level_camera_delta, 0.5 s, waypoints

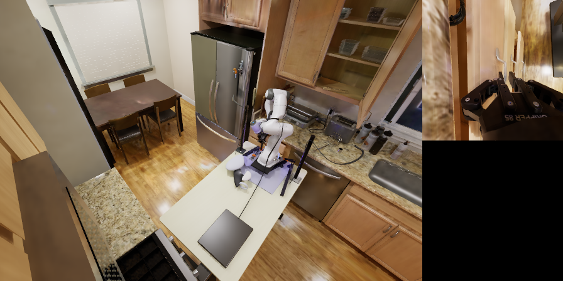R 620 1511 1754, 51 86 10, -66 46 -59, 20. Camera 1382, 0 65 76, 100 0 0

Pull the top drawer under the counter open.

R459499462492504497501
